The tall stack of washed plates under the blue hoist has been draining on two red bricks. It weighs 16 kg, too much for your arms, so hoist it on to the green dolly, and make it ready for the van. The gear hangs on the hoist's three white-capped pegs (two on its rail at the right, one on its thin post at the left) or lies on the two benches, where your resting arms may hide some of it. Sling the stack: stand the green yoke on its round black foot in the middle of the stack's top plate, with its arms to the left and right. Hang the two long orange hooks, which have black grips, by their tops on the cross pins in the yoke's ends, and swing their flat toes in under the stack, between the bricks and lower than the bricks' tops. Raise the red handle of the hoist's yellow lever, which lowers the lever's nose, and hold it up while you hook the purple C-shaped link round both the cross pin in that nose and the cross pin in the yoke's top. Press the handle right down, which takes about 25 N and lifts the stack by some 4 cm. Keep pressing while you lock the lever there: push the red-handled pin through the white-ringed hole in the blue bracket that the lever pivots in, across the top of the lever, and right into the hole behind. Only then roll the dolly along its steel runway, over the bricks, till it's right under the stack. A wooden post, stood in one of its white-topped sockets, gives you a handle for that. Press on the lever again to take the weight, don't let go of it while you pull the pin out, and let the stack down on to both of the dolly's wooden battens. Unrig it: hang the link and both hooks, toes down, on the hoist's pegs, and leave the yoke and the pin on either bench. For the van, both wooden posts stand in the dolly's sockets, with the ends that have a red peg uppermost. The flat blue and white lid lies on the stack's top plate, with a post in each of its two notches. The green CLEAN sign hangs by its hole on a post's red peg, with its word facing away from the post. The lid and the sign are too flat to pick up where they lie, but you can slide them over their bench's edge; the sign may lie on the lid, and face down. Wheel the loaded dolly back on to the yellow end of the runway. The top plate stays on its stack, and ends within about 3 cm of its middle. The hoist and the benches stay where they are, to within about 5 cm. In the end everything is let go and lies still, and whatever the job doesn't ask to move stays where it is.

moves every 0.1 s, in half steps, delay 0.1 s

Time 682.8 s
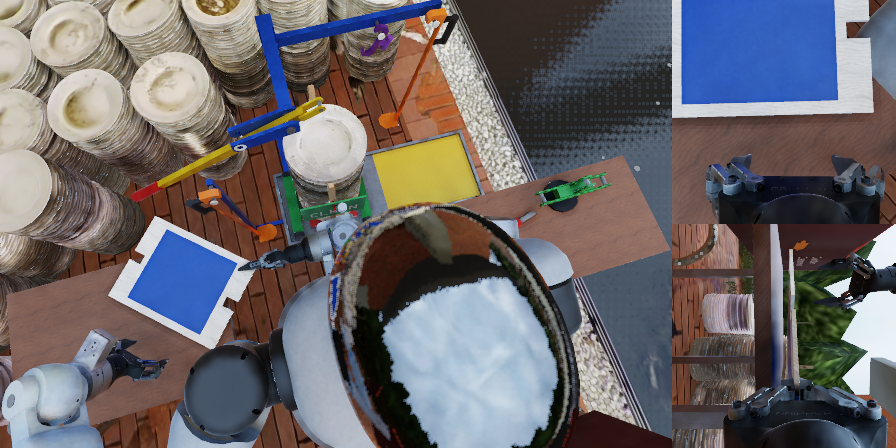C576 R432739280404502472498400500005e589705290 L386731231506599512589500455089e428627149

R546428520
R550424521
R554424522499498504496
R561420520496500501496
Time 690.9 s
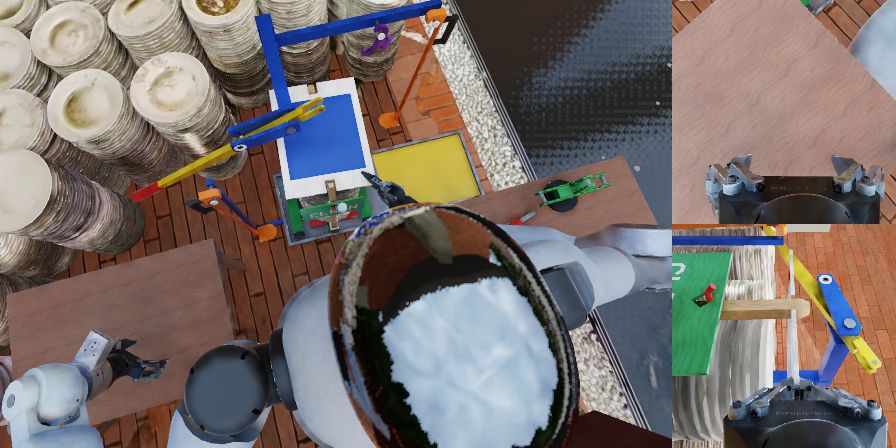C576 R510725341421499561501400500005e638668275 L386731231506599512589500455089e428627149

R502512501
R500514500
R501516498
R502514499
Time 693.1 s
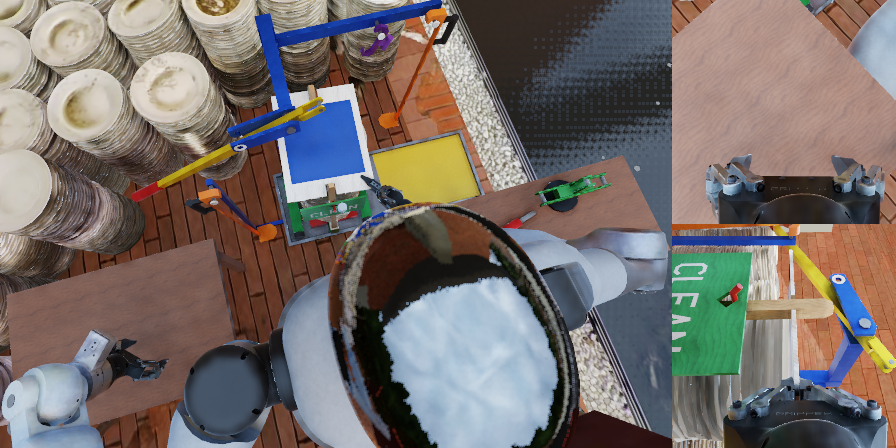C576 R510732341421499561501400500005e636673275 L386731231506599512589500455089e428627149

R500504500
R500506500
R500504500500500500524
R498502499502500501524
R498502499500500500520
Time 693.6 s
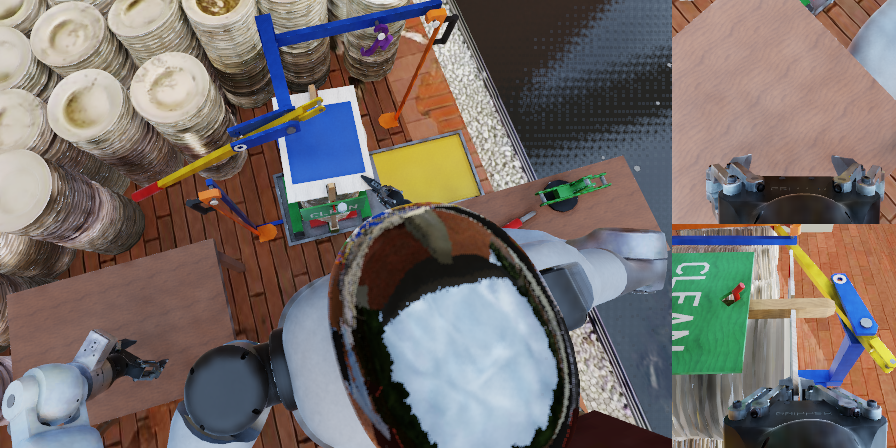C576 R510732341421499561501400499023e635673275 L386731231506599512589500455089e428627149

R500506500498500499505
R500506500
R502504501
R502504501
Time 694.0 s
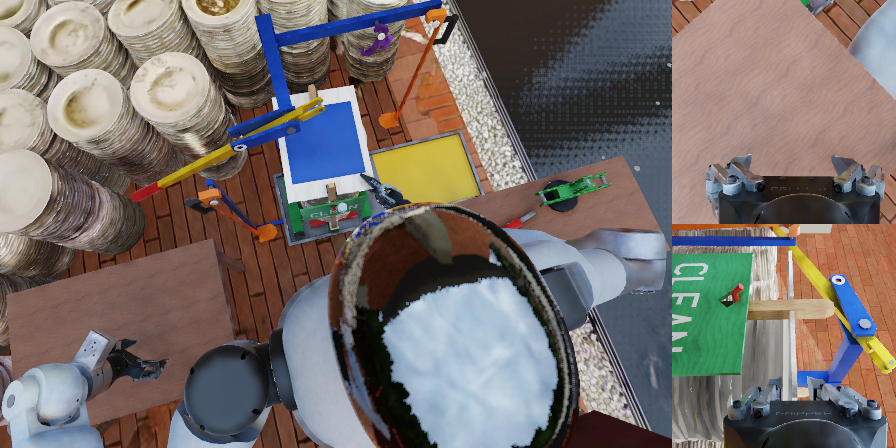C576 R510732341421499561501400500028e636671275 L386731231506599512589500455089e428627149

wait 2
R526502483499494498500
R551500467497488495500
R543500473497492495500
R538498472495492496500
R544496463492490498500
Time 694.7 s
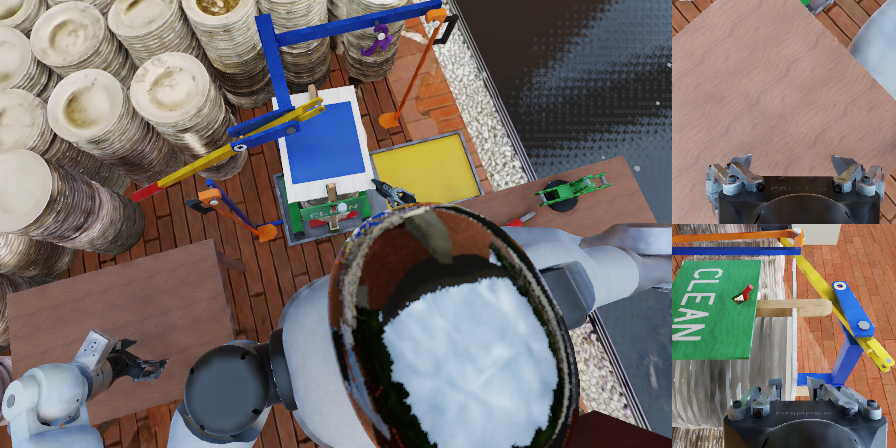C576 R519732336417502555498400502028e640664276 L386731231506599512589500455089e428627149

R537504482483502501500
R513504498472514508500
R498500499467516511507
R497500503468516509507
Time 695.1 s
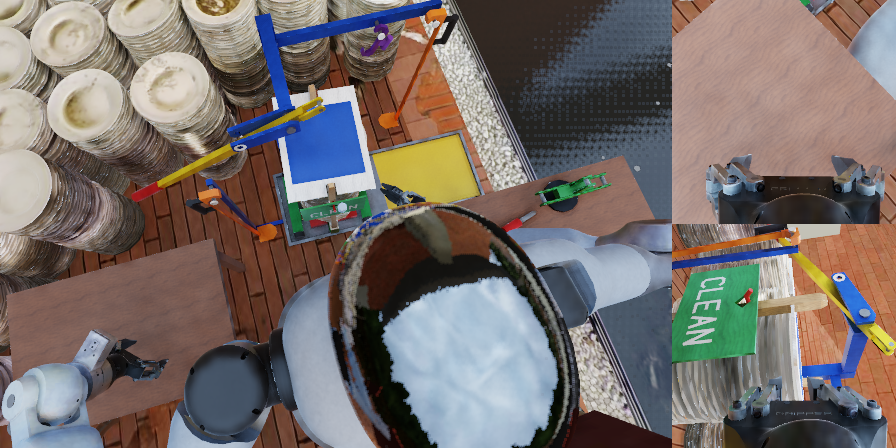C576 R524734335420510560502402519029e643658275 L386731231506599512589500455089e428627149

R498498501468516509508
R498496499467516511505e506492487
R497494495467514513506e506492487
R495492494469514514500
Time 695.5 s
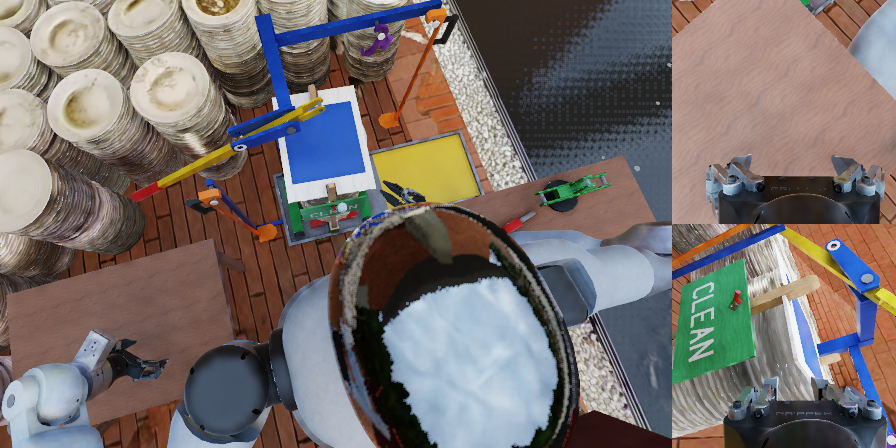C576 R525735336427520565512410541038e644656274 L386731231506599512589500455089e428627149

R490490491469514514506
R486488490468512516500
R477482487468510517506
R470480487468510517500
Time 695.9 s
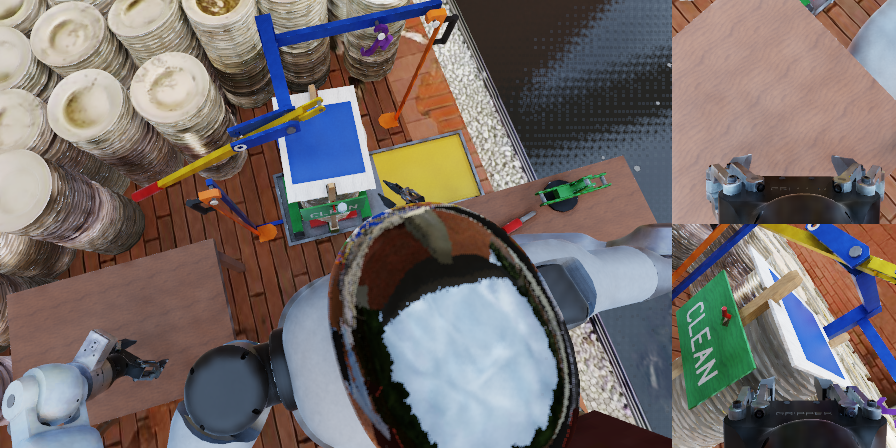C576 R523734334431529566525424560045e644654273 L386731231506599512589500455089e428627149

R458472485470508518506
R451468483470506518500
R446466486469506520506
R445468488470506522500
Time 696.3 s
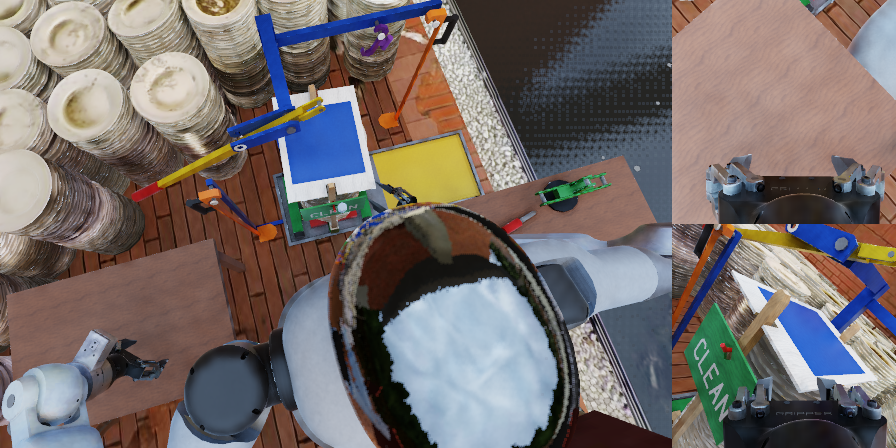C576 R515730331431536562537444574051e644655273 L386731231506599512589500455089e428627149

R450472493470506522505
R451476496470506522500
R452476498472504525500e491532483
R455480497474504526500e489534480
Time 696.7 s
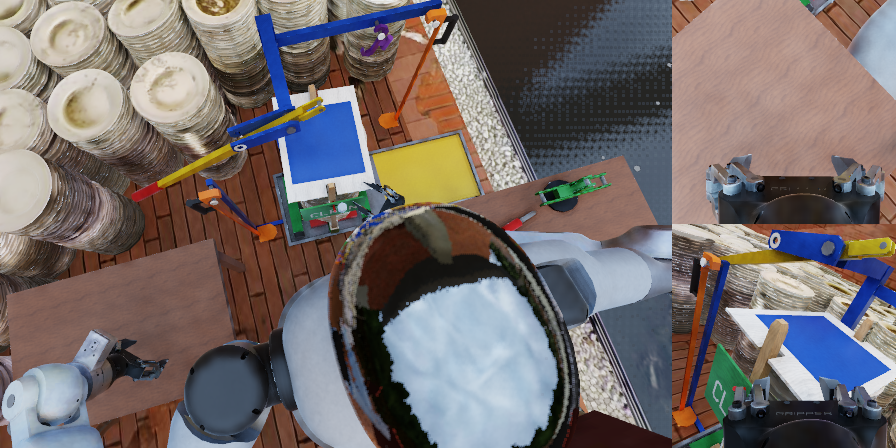C576 R505727329427538557547469582055e642660272 L386731231506599512589500455089e428627149

R463484497474506526500
R462484495474506526500
R461488503479504523500
R460492507482502518500
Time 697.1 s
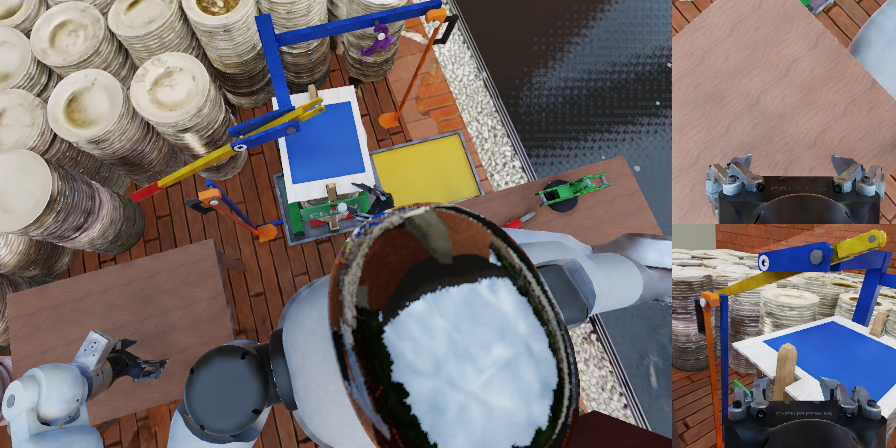C576 R498724328422535552553494584055e640667270 L386731231506599512589500455089e428627149

R463502518491502510500
R466508523
R471512521
R476512516
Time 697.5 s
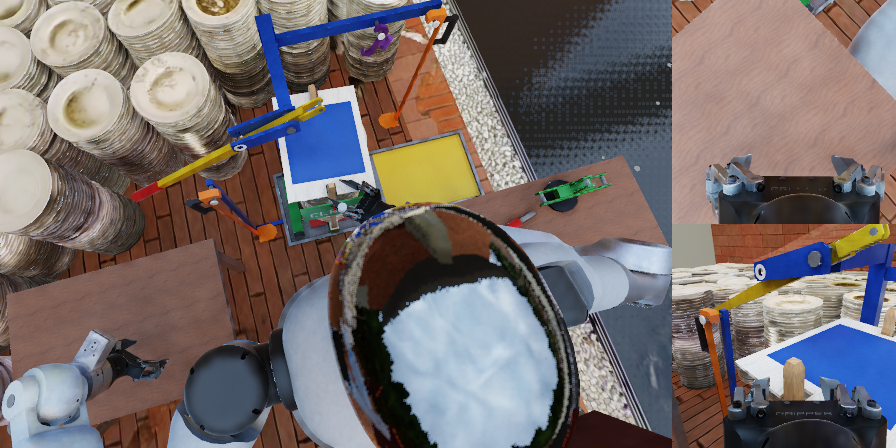C576 R491726331421534551554500584055e635675269 L386731231506599512589500455089e428627149

R480508513
R484508512
R487506509e486520492
R489506507e488518490
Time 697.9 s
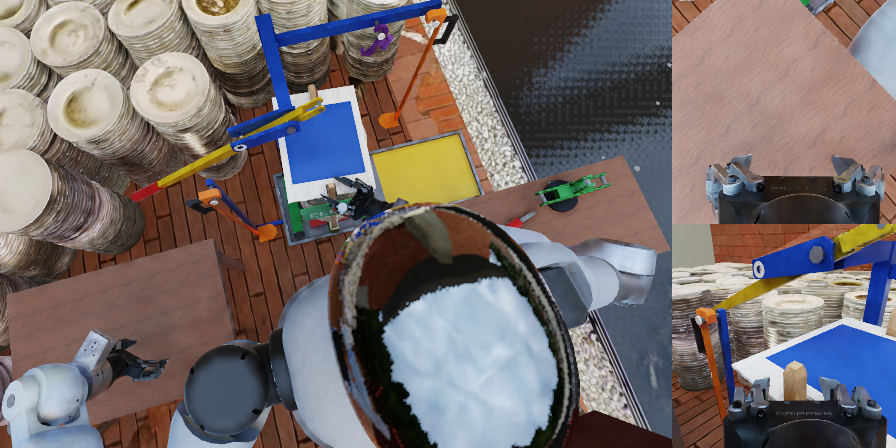C576 R487727333421534551554499584055e632679269 L386731231506599512589500455089e428627149

R491504508
R491504508
R491504510
R494504507
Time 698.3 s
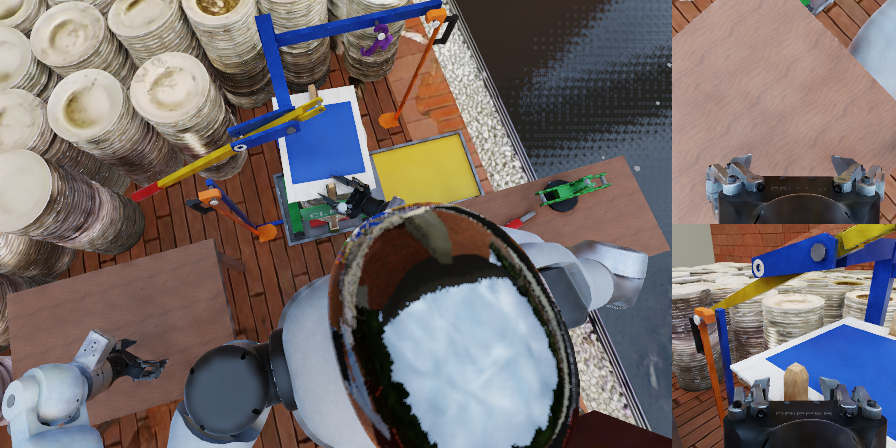C576 R486728334421534551554500584055e630682268 L386731231506599512589500455089e428627149

R497502503499500502477
R498500499499500502477
R498500499500500500483
R498500499500500500495
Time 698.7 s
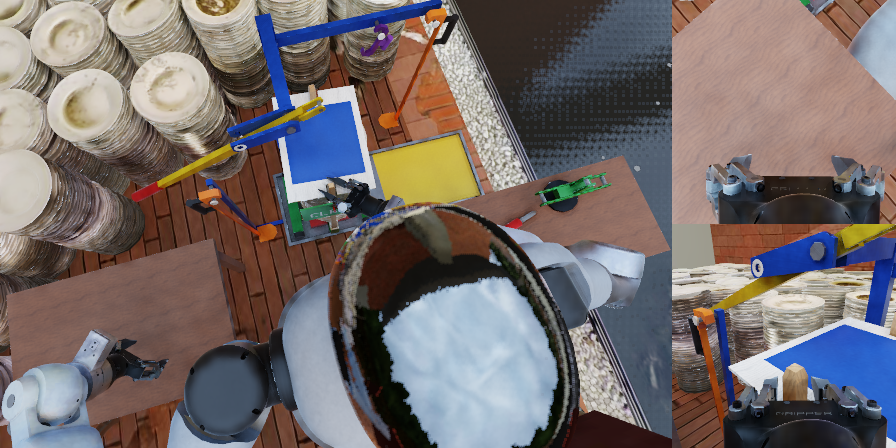C576 R485728335421534551554500584033e630682269 L386731231506599512589500455089e428627149

hold
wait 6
R505498504500502500500
R510498507498504499500
R522498511500508500500
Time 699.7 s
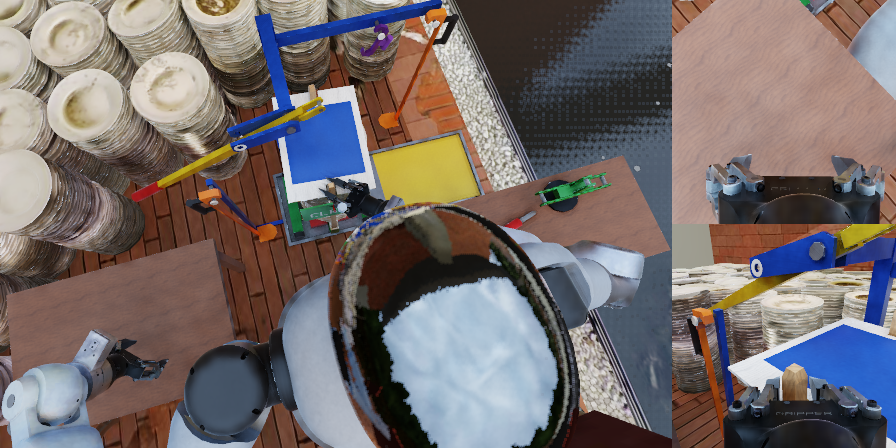C576 R486728335421534552555501583033e630682268 L386731231506599512589500455089e428627149

R531498514500510500500
R542500513500512500500
R553498520502514501500
R562500523501518502500
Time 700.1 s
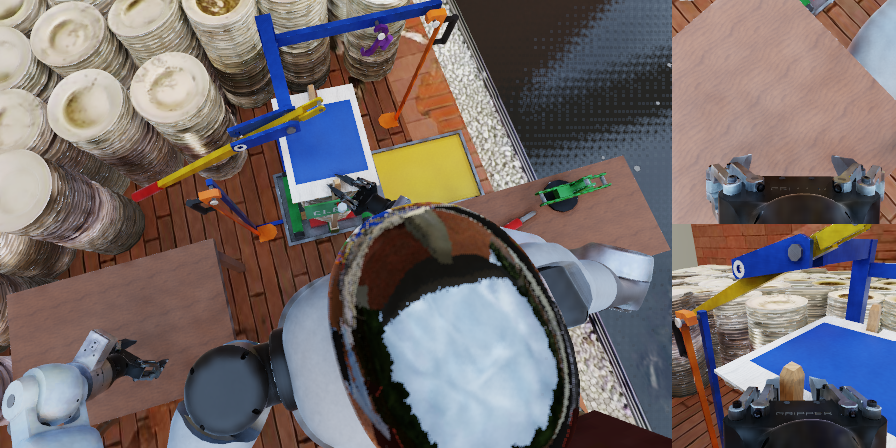C576 R492727337425533557561501579033e633679266 L386731231506599512589500455089e428627149

R578500538504524501500
R565502540505520497500
R572502546506522495500e516478482
R581502543505524497500e518474476
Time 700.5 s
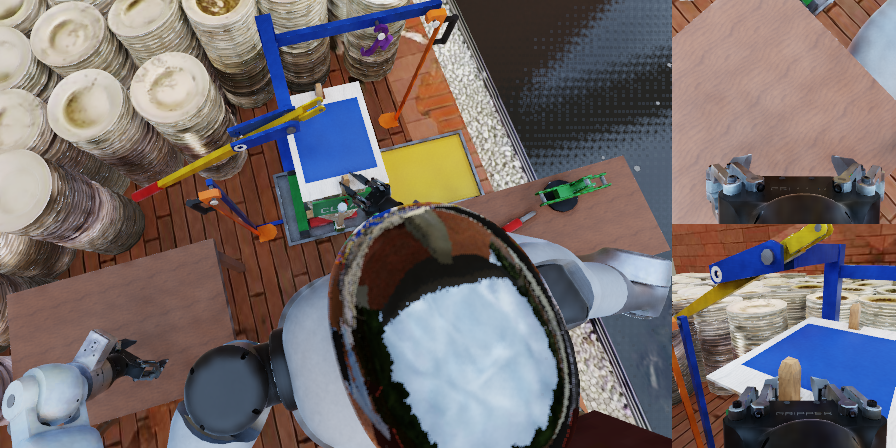C576 R503727341431531566570502572035e636674263 L386731231506599512589500455089e428627149

R576504533502522499500
R578502534502522499500
R582500533504522499500
R574500531504522499500
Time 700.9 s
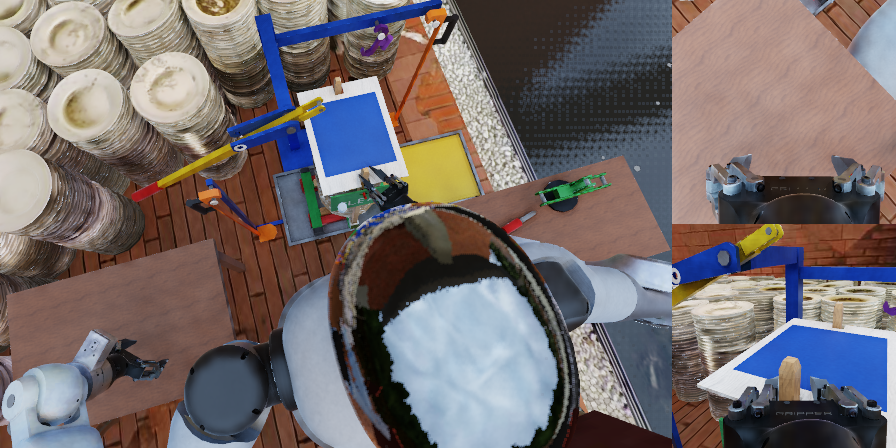C576 R516727344441529575579502562035e639669259 L386731231506599512589500455089e428627149

R576500531504522499500
R582498533504524499500
R577498529502522499500e510480480
R577498529502522499500e507482477
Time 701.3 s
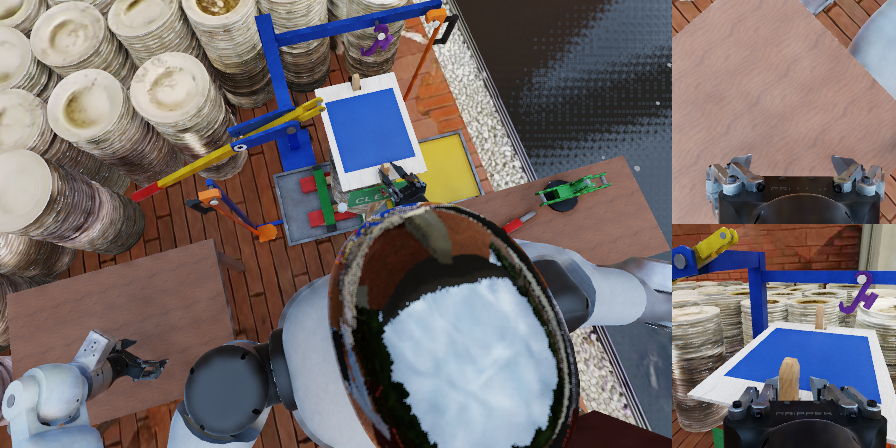C576 R530727348451528583586501550034e642664257 L386731231506599512589500455089e428627149

R581498528504524499500
R574498526504520499500
R575498529505520497500
R581498528504522499500
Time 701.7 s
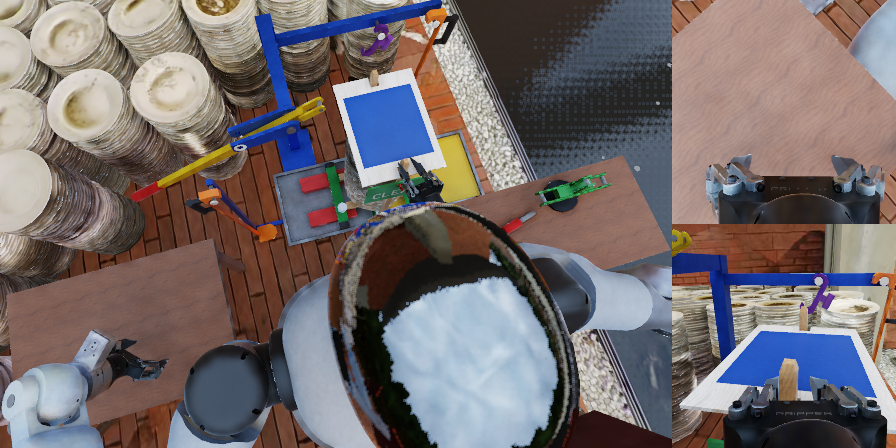C576 R543727352462526589592501539034e643661254 L386731231506599512589500455089e428627149

R574500526504522499500
R577500527504522499500e501494482
R582500527504524499500
R575500522502522499500
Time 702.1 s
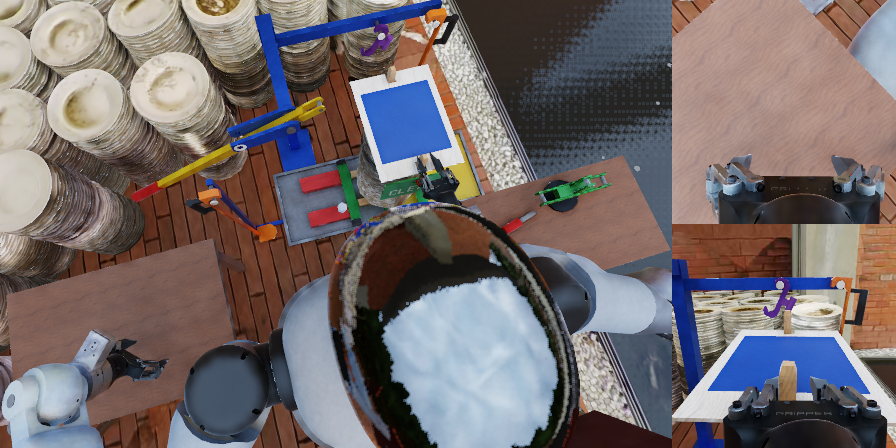C576 R556726355475523594597501525034e643660252 L386731231506599512589500455089e428627149

R576500525502522499500
R580500524502522499500
R575500522502520499500e495502474
R579500523503522497500e493506469
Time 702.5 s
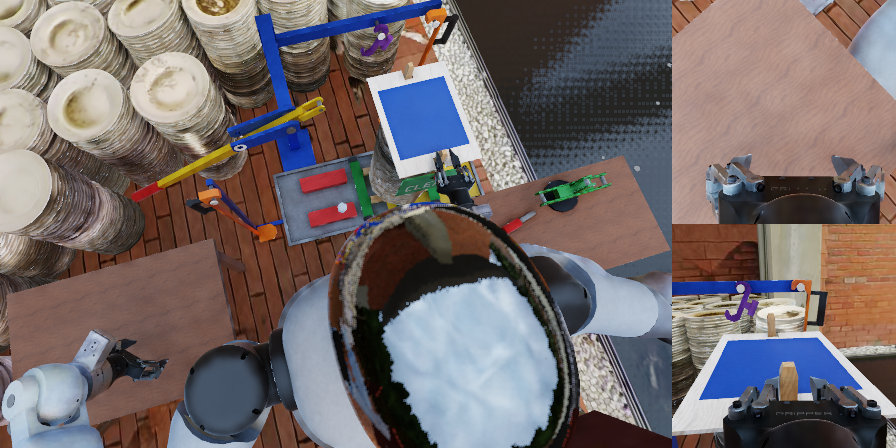C576 R569726359487522597599501513034e643659249 L386731231506599512589500455089e428627149

R583500523505524497500
R575500520502522499500
R577500521502522499500
R573500520502520499500e490512472
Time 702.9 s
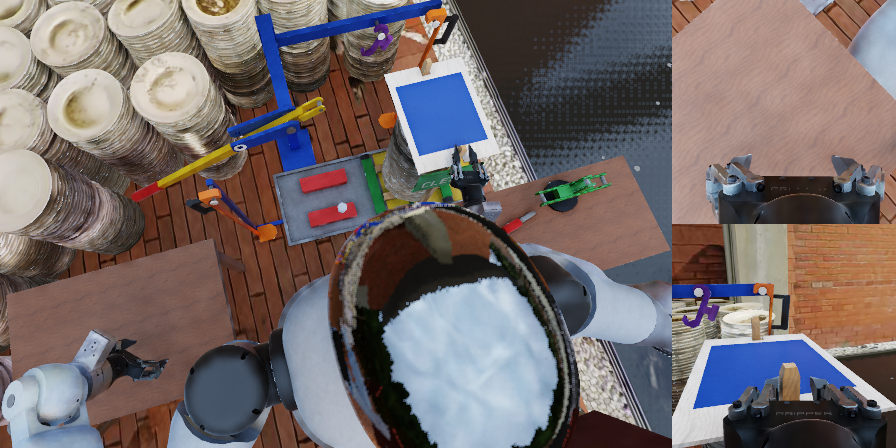C576 R582726362501520598600501499034e642660244 L386731231506599512589500455089e428627149

R559500513502516499500e486514469
R551500511502514499500
R541502510501512498500
R535500508500510500500
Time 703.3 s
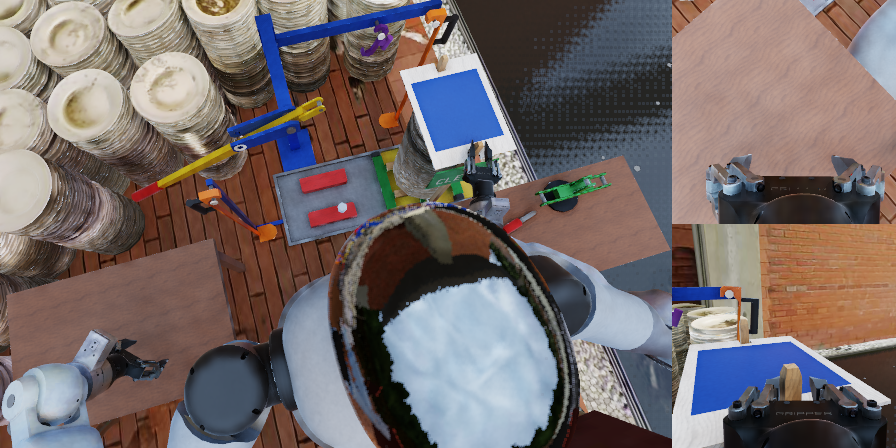C576 R592726365511518598599500489033e640662240 L386731231506599512589500455089e428627149

R525500507500506500500e491510483
R523500507502506499500e489512480
R524500505502506499500
R524500505501506498500
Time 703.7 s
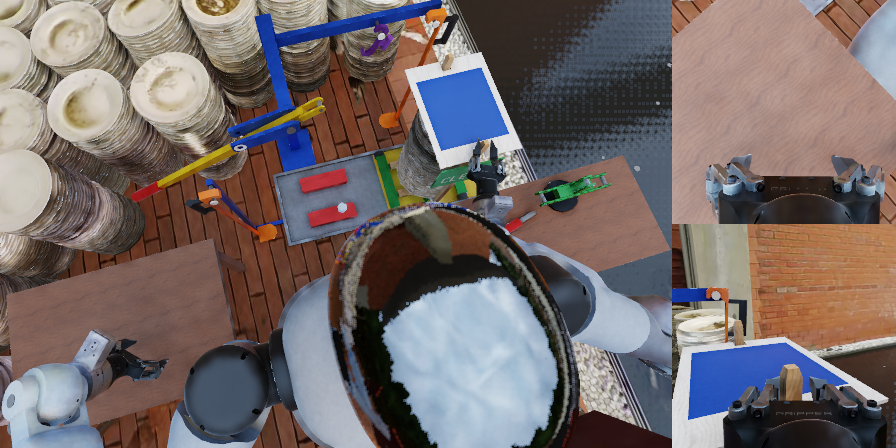C576 R595726366513517598599501487033e639664238 L386731231506599512589500455089e428627149

R526500504500508500500
R530500505501508498500e491508487
R529500507501508498500e490510484
R529500507501508498500
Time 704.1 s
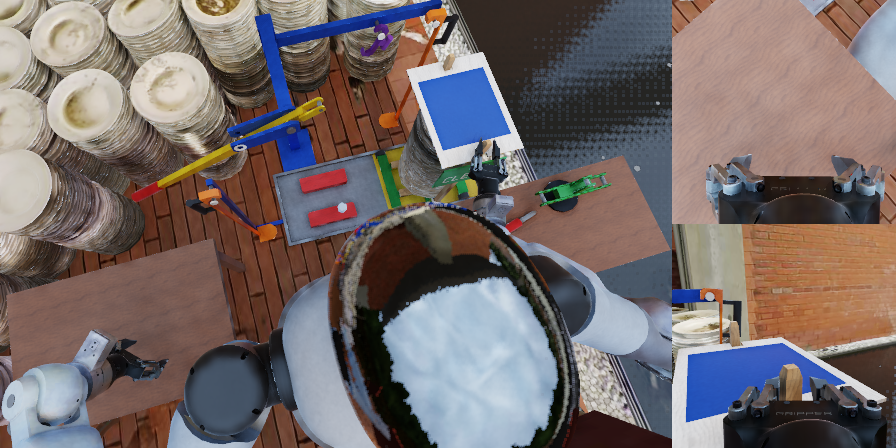C576 R597726366516517597599501484033e638665237 L386731231506599512589500455089e428627149

R522500504
R516500503
R510500503
R506500502
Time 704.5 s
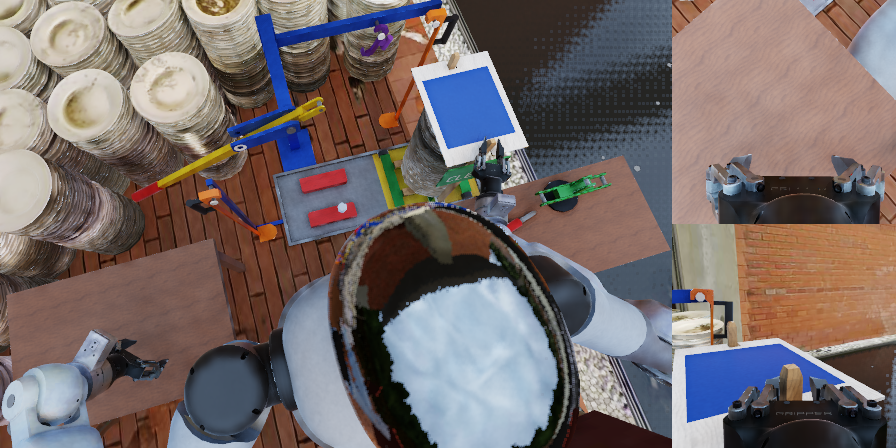C576 R599726366518517597598500482033e638666236 L386731231506599512589500455089e428627149

R506500502
R506500502
R504500501
R504500501
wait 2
R504500501500500500512
R504500501500500500512
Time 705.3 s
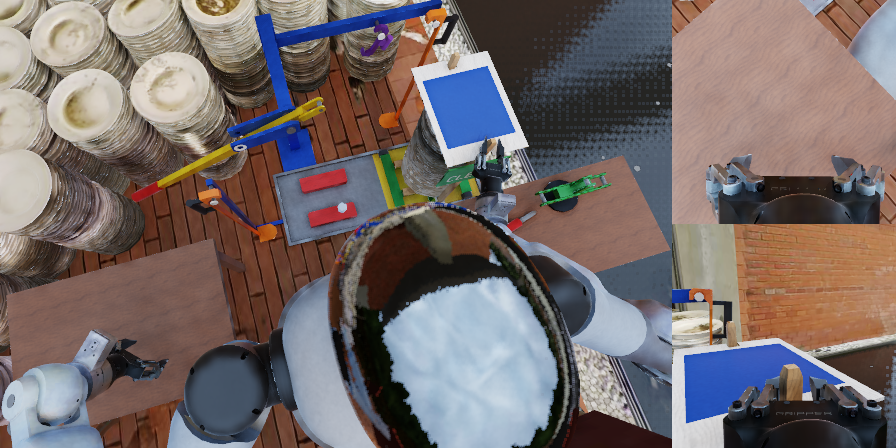C576 R600726367518517597598500481036e638666236 L386731231506599512589500455089e428627149

R500500500500500500509
R496500499
R494500498
R494500498
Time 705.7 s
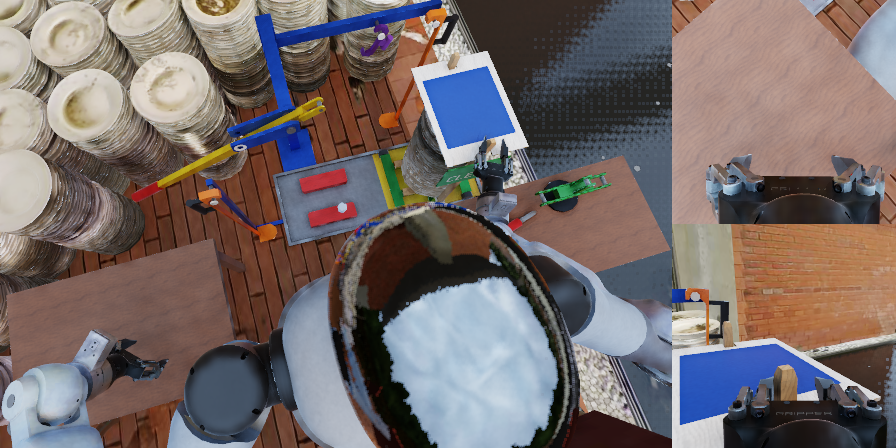C576 R601726367519517597598500481045e638665236 L386731231506599512589500455089e428627149

R494500498
R496500499500498500513
R498500499500500500513
R500500500500500500510
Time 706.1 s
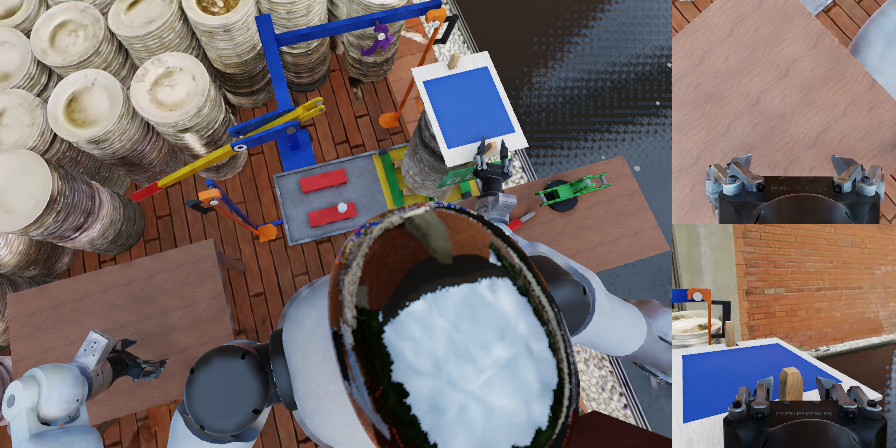C576 R600726366518517597598500481055e638665236 L386731231506599512589500455089e428627149

hold
hold
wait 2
R495490475
R490482449
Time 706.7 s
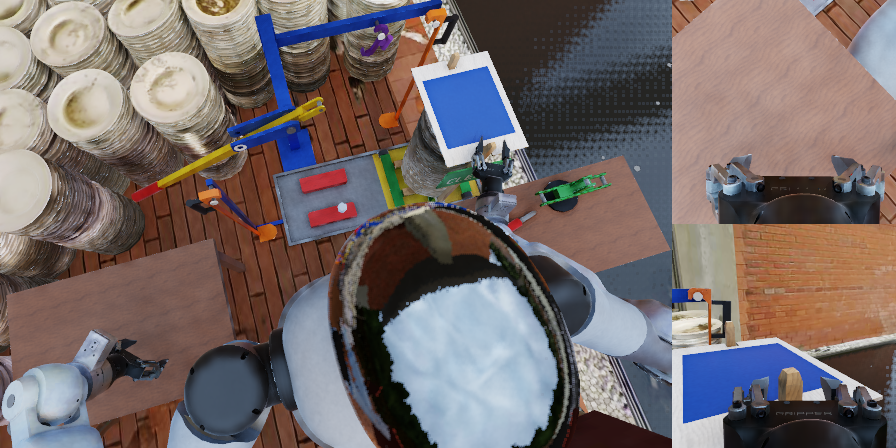C576 R600725365518517597598500482058e638664235 L386731231506599512589500455089e428627149

R491490460
R494490465e491490462
R494484463e488488457
R494490458
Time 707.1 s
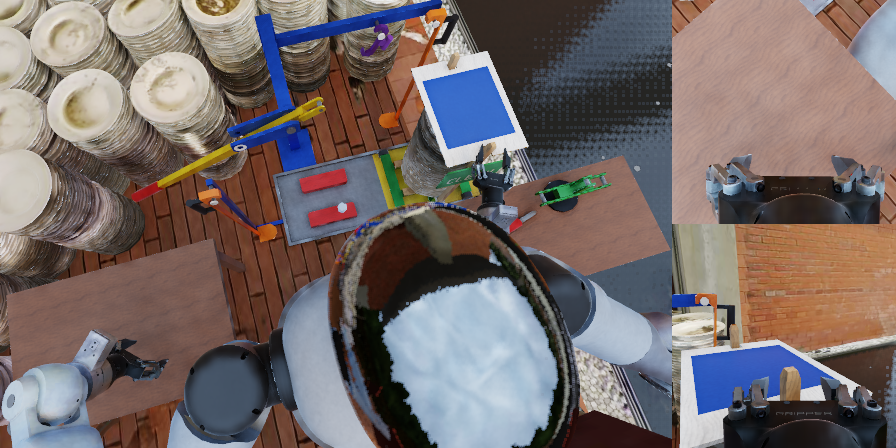C576 R598723356518517597598500482058e637661230 L386731231506599512589500455089e428627149

R496492478
R499494481
R499492481
R498494479e486496469
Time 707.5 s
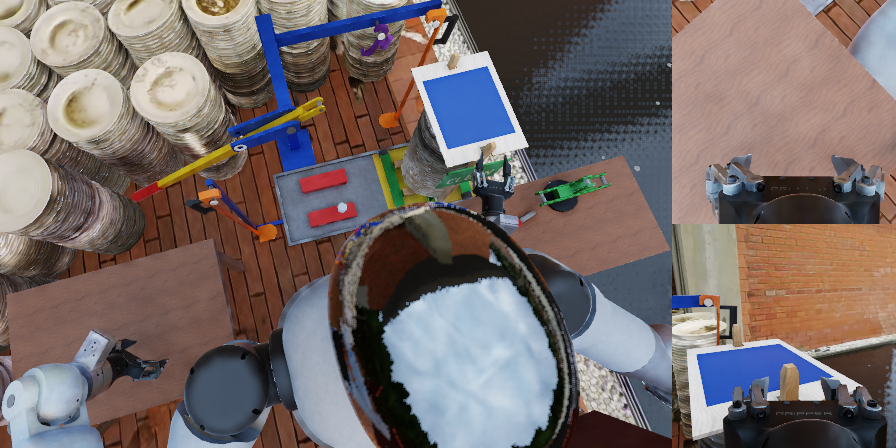C576 R597721352518517597598500482058e636659225 L386731231506599512589500455089e428627149

R496492484e484500468
R500496485
R499494489
R500496487
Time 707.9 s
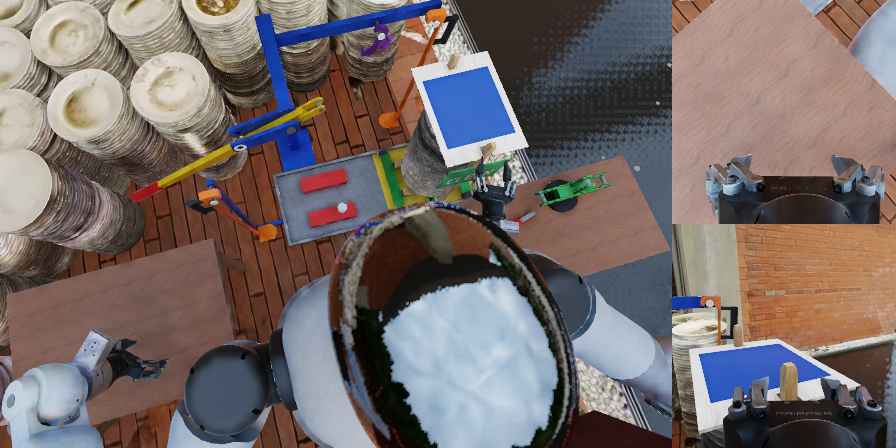C576 R596720349518517597598500482058e635658221 L386731231506599512589500455089e428627149

R499494489
R499496489e488500478
R500496494e487502480
hold
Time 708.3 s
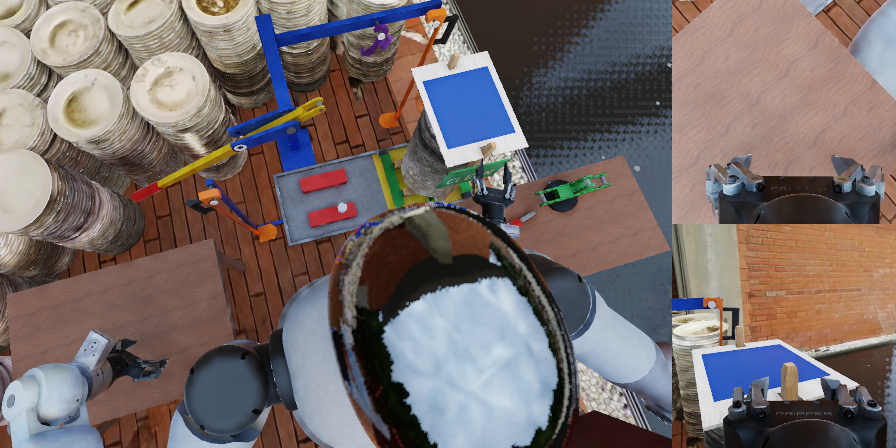C576 R596720347518517597598501482058e634657218 L386731231506599512589500455089e428627149

hold
hold
hold
hold
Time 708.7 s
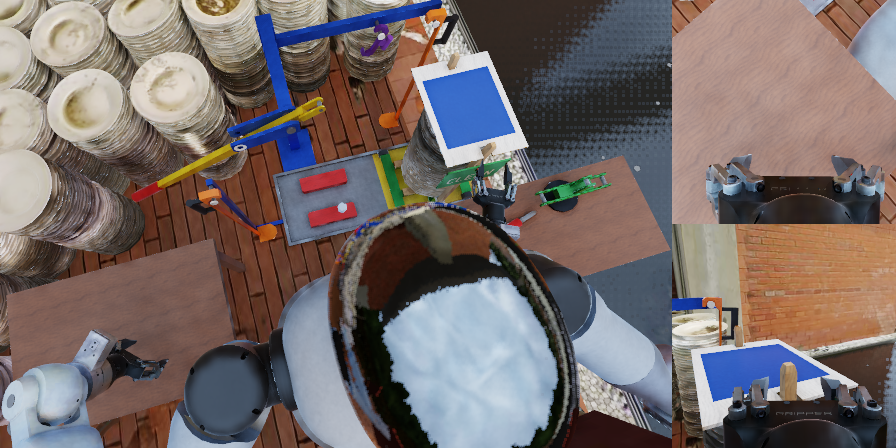C576 R596719347518517597598500481058e633657218 L386731231506599512589500455089e428627149

hold
hold
hold
hold
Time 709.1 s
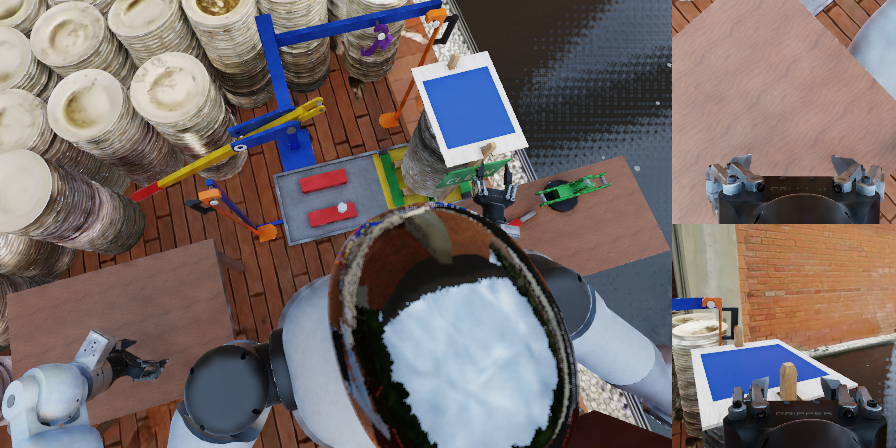C576 R596719347518517597598500481058e633657218 L386731231506599512589500455089e428627149

hold
hold
hold
hold
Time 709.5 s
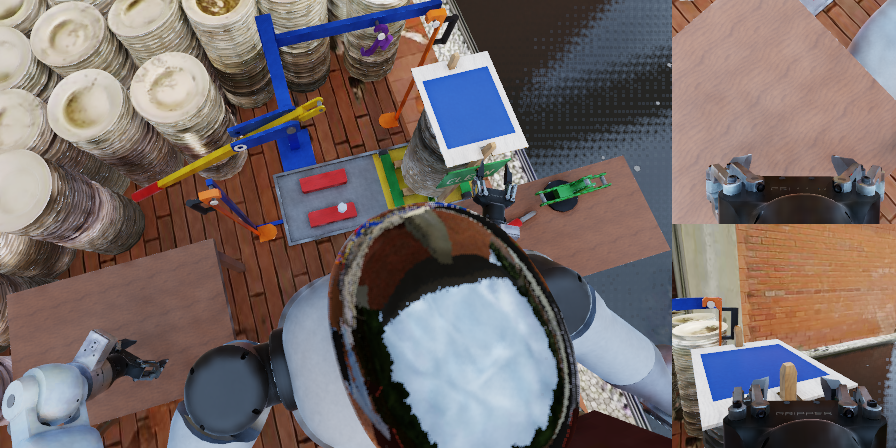C576 R596719347518517597598500481058e633657218 L386731231506599512589500455089e428627149

done
